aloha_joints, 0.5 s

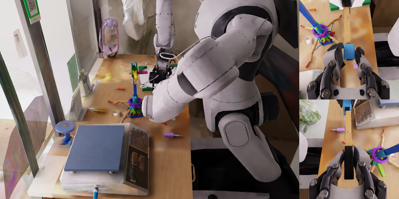R joints 35 -71 -82 -121 -13 2 -40, 264 -38 176, 2 86 -51, 100 -1 2, 20. L joints -19 -29 59 -115 45 -20 22, 260 112 179, -2 -86 -51, -100 1 1, 24. Camera 245 1013 825, 6 -81 -58, -100 -7 0
[-0.326, -0.513, 1.022, -2.011, 0.778, -0.347, 0.387, 0.20, 0.612, -1.231, -1.434, -2.115, -0.222, 0.040, -0.699, 0.17]

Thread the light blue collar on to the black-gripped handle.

[-0.316, -0.530, 1.015, -1.988, 0.761, -0.364, 0.395, 0.06, 0.612, -1.231, -1.434, -2.115, -0.222, 0.040, -0.699, 0.03]
